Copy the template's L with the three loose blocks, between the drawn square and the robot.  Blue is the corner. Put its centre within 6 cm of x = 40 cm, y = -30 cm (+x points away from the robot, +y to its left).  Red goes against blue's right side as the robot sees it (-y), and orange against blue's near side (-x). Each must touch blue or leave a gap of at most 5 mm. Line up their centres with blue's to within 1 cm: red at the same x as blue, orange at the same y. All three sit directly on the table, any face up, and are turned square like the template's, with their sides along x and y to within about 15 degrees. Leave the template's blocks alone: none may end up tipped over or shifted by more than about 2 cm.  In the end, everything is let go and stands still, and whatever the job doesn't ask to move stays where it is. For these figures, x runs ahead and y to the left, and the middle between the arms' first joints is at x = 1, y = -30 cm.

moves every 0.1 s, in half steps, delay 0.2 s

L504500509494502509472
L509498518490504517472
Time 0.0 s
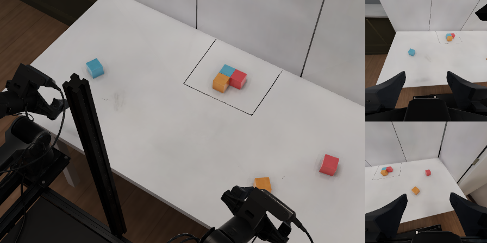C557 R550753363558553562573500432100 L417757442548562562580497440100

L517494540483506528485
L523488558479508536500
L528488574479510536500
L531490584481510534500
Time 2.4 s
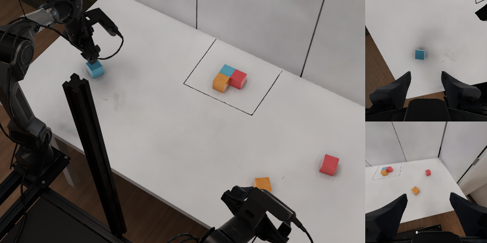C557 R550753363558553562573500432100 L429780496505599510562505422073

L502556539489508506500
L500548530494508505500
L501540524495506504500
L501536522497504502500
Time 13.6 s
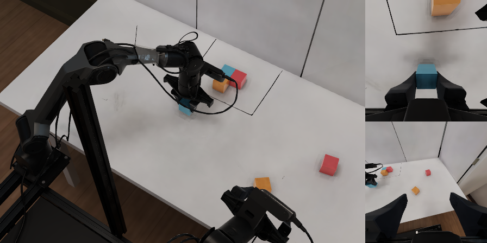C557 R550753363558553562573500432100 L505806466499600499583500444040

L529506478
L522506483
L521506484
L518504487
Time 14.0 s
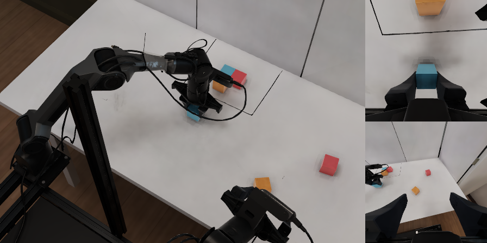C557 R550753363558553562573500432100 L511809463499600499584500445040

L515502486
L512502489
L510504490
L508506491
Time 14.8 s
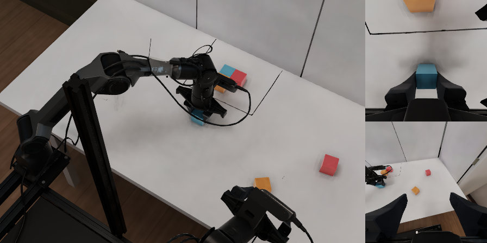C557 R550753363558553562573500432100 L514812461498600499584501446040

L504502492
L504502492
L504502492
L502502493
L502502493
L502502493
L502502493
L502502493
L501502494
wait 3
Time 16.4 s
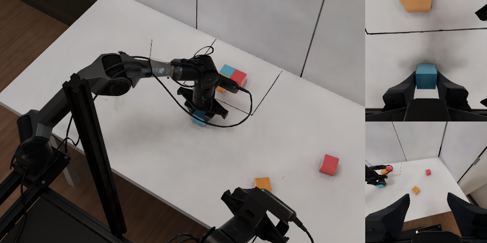C557 R550754364556555562574500433081 L515813460498600499584501446054

R530504550463476508500 L500464503
R529510556466474508500 L500438503502500496500
R524512555470474507500 L480420507
R519514551473476508500 L464410509
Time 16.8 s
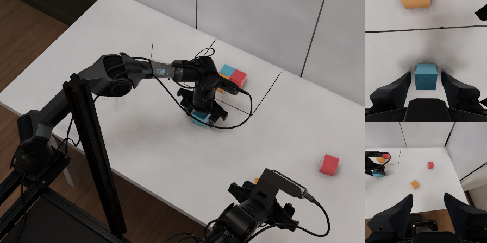C557 R554757370545571554581493441073 L514813460497600498584502446072

R520514543476482505500 L453414511
R520516540478484504500 L435432517
R517520542478480504500 L422444519
R515522544480478503500 L420452520502500496500
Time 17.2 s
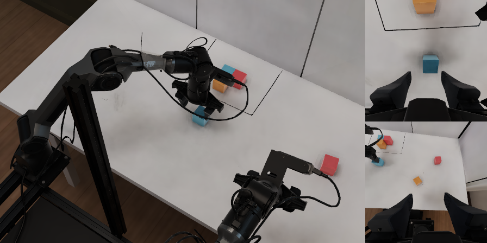C557 R556761377533582547588491454073 L509801459499600499584500446072

R514526545480478503500 L421456522502500493500
R512530546478478504500 L421460522504500489500
R511530544479478506500 L424462522504500489500
R510536543478476504500 L423466521506500491500
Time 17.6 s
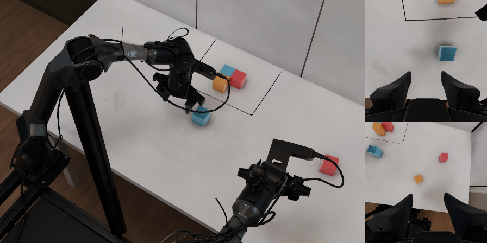C557 R557766383525589539593490465073 L495795461497600498584502446072

R508540544480476503500 L423466521506500491500
R505542544481476504500 L423468521504502492500
R504546542481476504500 L420470520506502491500
R504550539479476506500 L417472520506502491500
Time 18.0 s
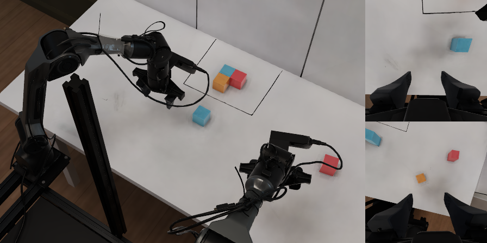C557 R557773390516594529597490478073 L482791462499600499584500446072

R502550539479478506500 L420474517507500492500
R502556536479478506500 L420476520507500492500
R500558533479478506500 L423478518505500494500
R500554527482478506500 L430480517505502494500
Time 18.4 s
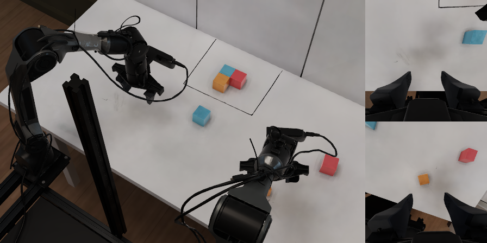C557 R557783395508598517599494490073 L468788464501600500584499446072

R502542523487482502500 L446482515505502494500
R503534518490486503500 L457484512505502494500
R504530515491488502500 L463484510505500494500
R504528512491490502500 L467486510505500494500
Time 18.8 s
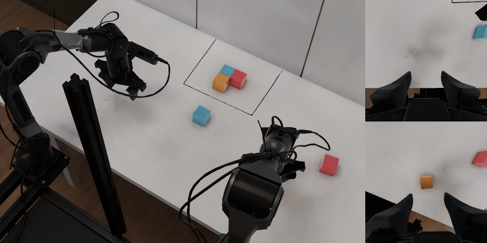C557 R556791398503600507600497500073 L457786466502600501584499446072

R503524510493490500500 L473488508505500496500
R503520510496492501500 L479488508505500496500
R503518510496492501500 L480490507504500495500
R504518509496492501500 L479490508504500495500
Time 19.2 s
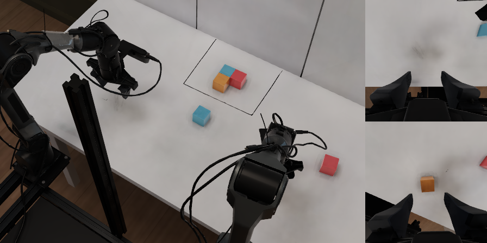C557 R556796399500600502600500504073 L452785466503600502584499446072

R503516510496492501500 L479490508505500496500
R502516509497492500500 L482490506505500496500
R503510508497494500500 L489490506504500495500
R505506506 L494490505504500495500
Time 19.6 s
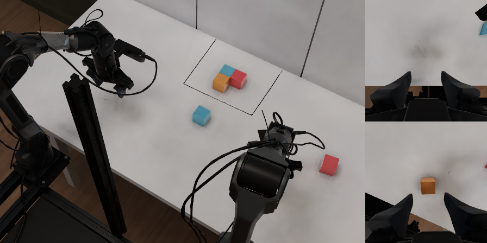C557 R555799400499600500600501507073 L449785467503600502584499446072

R505502506 L496492505
R504502505 L496492505
R505502504 L498492504
R504502502 L498492504
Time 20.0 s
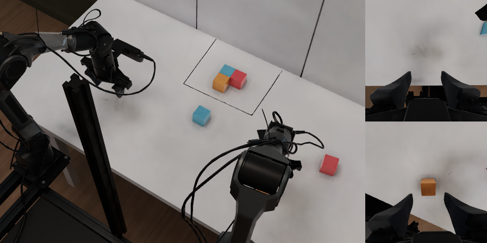C557 R555799400499600499600501507073 L448785467503600503584499446072

R504502502 L498492504
R504502502 L499492506
R504502502 L499492506
R504502502 L499492506
R504502502 L499492506
L499492506
L498494504
L498496501
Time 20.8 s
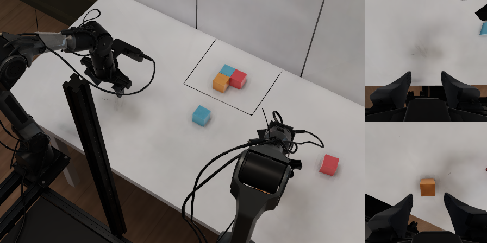C557 R556800401499600499600501509073 L448784467503600503584499446072

hold
hold
hold
R498518501
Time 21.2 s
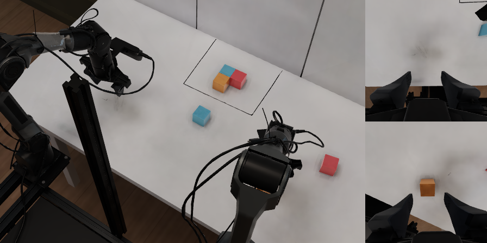C557 R556800401499600499600501509073 L448784467504600504584498446072

R498534504
R498538504
R497538500
R496532498
R496530495
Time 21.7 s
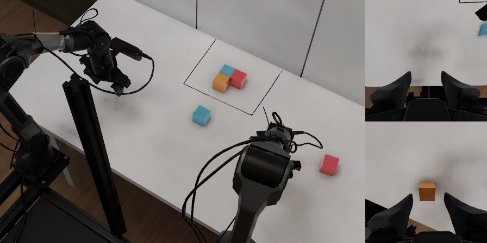C557 R556804402499600499600501510073 L448783467505600504584498446072

R496526495
R496520495
R496518495
R496518495
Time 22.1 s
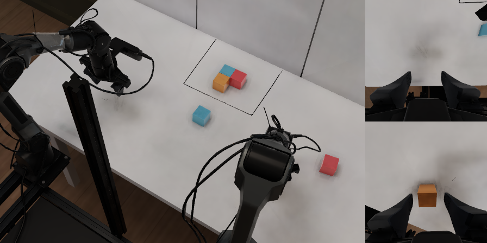C557 R556808402500600499599501510073 L448783467505600504584498446072

R496520495
R496518495
R497512492
R497506492
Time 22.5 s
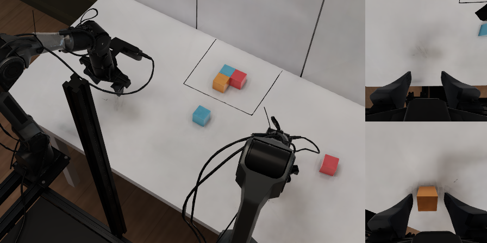C557 R556810402500600499599500510073 L448783467505600504584498446072

R497504492
R497504492
R497504492
R495504494
R496504495
R498504494
R498504494
R498504494
R496504495
R496504495
R498504494
R498502494
R498502494
R496502495
R496502495
R498502494
R498502494
R496502495
R496502495
R498502494
R498502494
R498502494
R496502495
R498502497500502500460
R498502497500502500460
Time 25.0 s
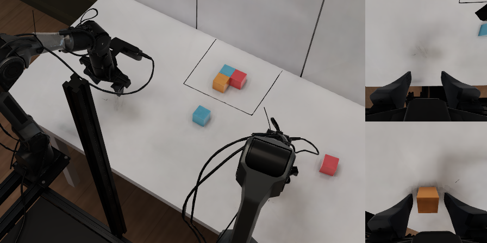C557 R556811402500600499599501510073 L448783467505600504584498446072

R499500498500502500460
R499500498500502500462
R499500498500502500462
R499500498500502500462
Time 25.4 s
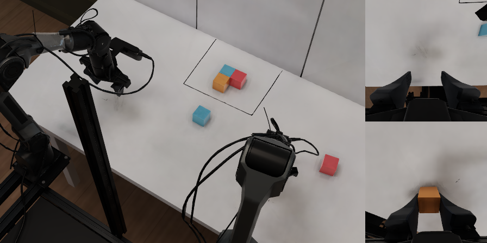C557 R556812402500600499600501510040 L448783467505600504584498446072

R491478504500504500490
R482456513500506500490
R467444532500514500490
R455442546502520499490
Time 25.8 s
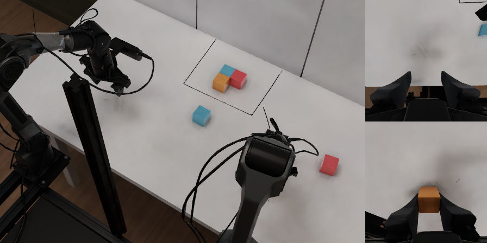C557 R555811402500600499600501509040 L448783467505600504584498446072

R448446554502526499490
R463460538502520499490
R462468539500520500490
R454472545500520500490
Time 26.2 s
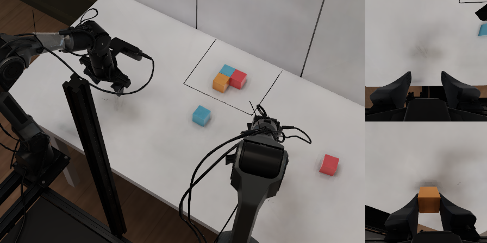C557 R548804409500600499600500499040 L448783467505600504584498446072

R444472555500524500490
R457480540498518501490
R459486538498520501490
R452488543497522500490
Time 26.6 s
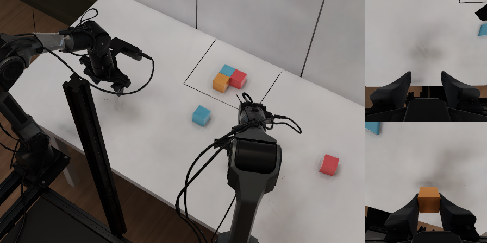C557 R540799418500600501599500488040 L448783467505600504584498446072

R444486555497526500490
R456488541497520500490
R457490540498520501490
R451490545498520501490
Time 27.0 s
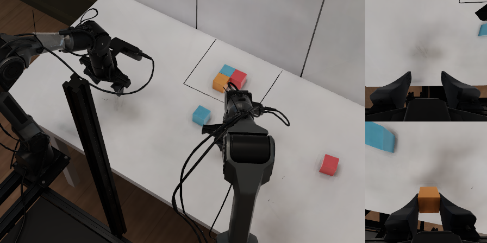C557 R532798426501600500597499477039 L448783467505600504584498446072

R444490555497524500490
R454490539497518500490
R456494538497520500490
R454496542497520500490
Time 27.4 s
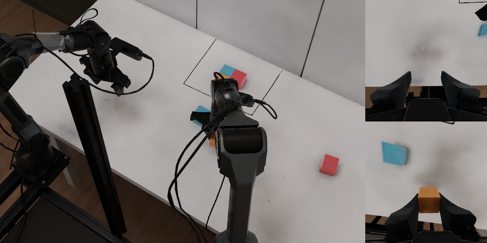C557 R524798434501600500594499467039 L448783467505600504584498446072

R452496546497522500490
R456494538500520500490
R463496530500516500490
R472498526497514500490
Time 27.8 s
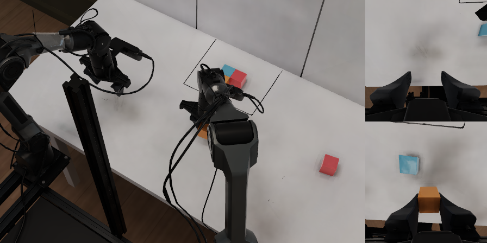C557 R517798441501600499590499457039 L448783467505600504584498446072

R478500521497512500490
R482500516497510500490
R484498512499508498490
R486496511500506500490
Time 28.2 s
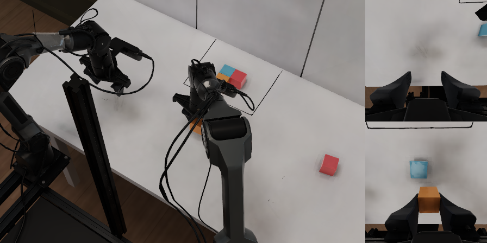C557 R512799446501600499587499450039 L448783467505600504584498446072

R487496510500506500490
R488496511
R488496511497506500490
R492494506
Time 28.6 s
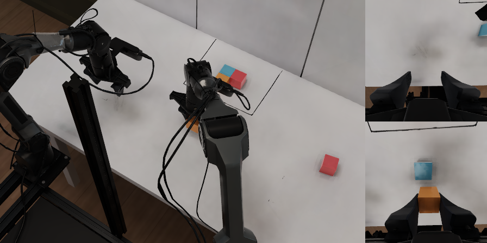C557 R510800448501600499585499447039 L448783467505600504584498446072

R496492501
R499492498
R499492498
R499492498
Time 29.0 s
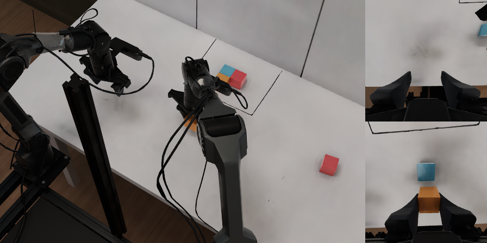C557 R509800449501600498584498446039 L448783467505600504584498446072

R499492498
R499492498
R499494498
R499496498
hold
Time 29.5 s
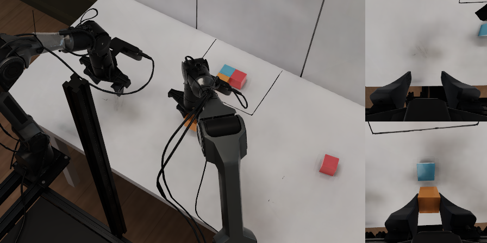C557 R509800449501600498584498446040 L448783467505600504584498446072

hold
R500516507
R500532513
R501532514
R501534514
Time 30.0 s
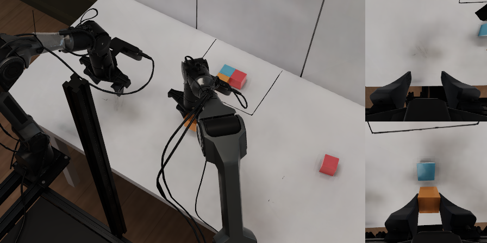C557 R509801449501600497584497446040 L448783467505600504584498446072

R502530516
R503526518
R504520515
R504516515
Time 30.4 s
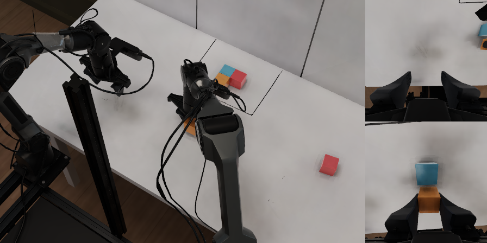C557 R508806450502600495584496446040 L448783467505600504584498446072

R504514515
R506516515
R506514515
R509512516
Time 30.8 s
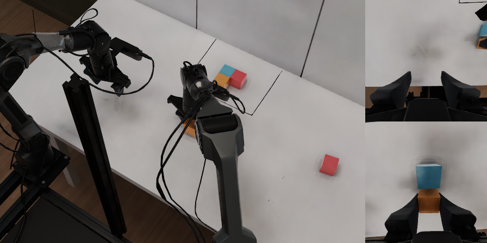C557 R508809450502600495584496446040 L448783467505600504584498446072

R509512516
R508508514
R507504512
R506502511
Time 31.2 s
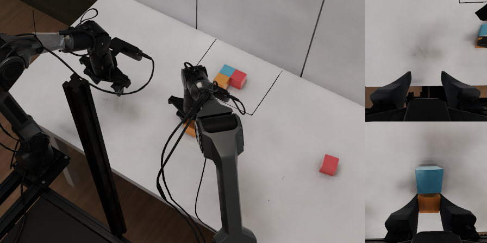C557 R509811451502600495584496445040 L448783467505600504584498446072

R506502511
R506502511
R506502511
R504502509
R506502508
R506502508
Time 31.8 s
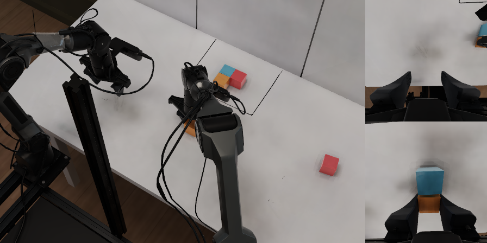C557 R509811452501600496584496445040 L448783467505600504584498446072

R506502508
R506502508
R506502508
R505502506
R502502503
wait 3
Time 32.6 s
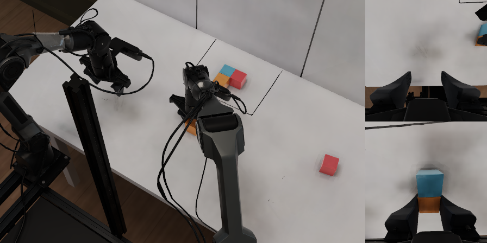C557 R509811453501600497584498445040 L448783467505600504584498446072

R502502499500498500534
R499502498500498500534
R500502497500500500528
R500502497500500500508
hold
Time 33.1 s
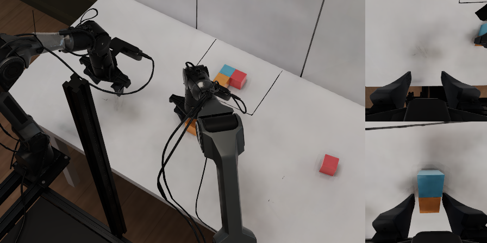C557 R509811453501600498584498446068 L448783467505600504584498446072

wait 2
R502472496
R502442496
R526430491
R550426483500498500500
